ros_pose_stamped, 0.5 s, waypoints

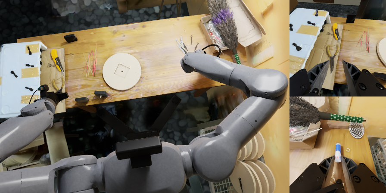R 387 -433 318, 7 -64 -76, -99 -12 1, 15. L 353 364 397, 57 7 -82, 11 -99 -1, 34. Camera 97 -17 1287, 19 -3 -98, -15 -99 0
right_pose: {position: {x: 0.3874, y: -0.4329, z: 0.3184}, orientation: {x: 0.704, y: -0.621, z: 0.253, w: 0.231}}
right_gripper: {position: 0.0145}
left_pose: {position: {x: 0.3535, y: 0.3641, z: 0.3974}, orientation: {x: -0.952, y: -0.052, z: -0.302, w: 0.020}}
left_gripper: {position: 0.0338}

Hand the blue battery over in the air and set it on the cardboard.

right_pose: {position: {x: 0.3871, y: -0.3297, z: 0.3588}, orientation: {x: 0.862, y: -0.375, z: 0.312, w: 0.136}}
right_gripper: {position: 0.0000}
left_pose: {position: {x: 0.3620, y: 0.2944, z: 0.4104}, orientation: {x: -0.946, y: 0.114, z: -0.301, w: -0.036}}
left_gripper: {position: 0.0351}
